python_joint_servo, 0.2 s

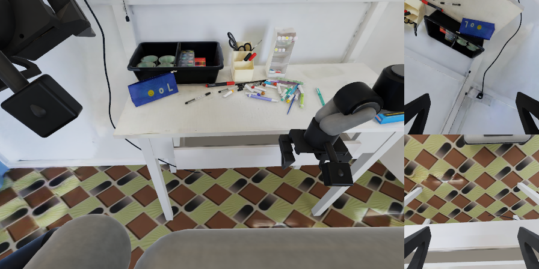R joints -17 83 -15 -142 -19 -47 -85, 346 -185 107, -2 1 -100, 3 100 1, 89. L joints 40 75 126 -138 31 -35 -91, 325 246 405, 79 -2 -61, -30 86 -42, 89. Torso joints 680. Base. Camera 63 61 512, 69 0 -72, -1 -100 -1
right.servo_j([-0.295, 1.445, -0.269, -2.485, -0.334, -0.820, -1.479])
right.gripper.move(0.089)
left.servo_j([0.699, 1.304, 2.196, -2.416, 0.532, -0.613, -1.584])
left.gripper.move(0.089)
torso.move(0.680)
base.move(0.000, 0.000, 0.000)

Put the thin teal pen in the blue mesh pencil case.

base.move(0.009, -0.003, 0.005)
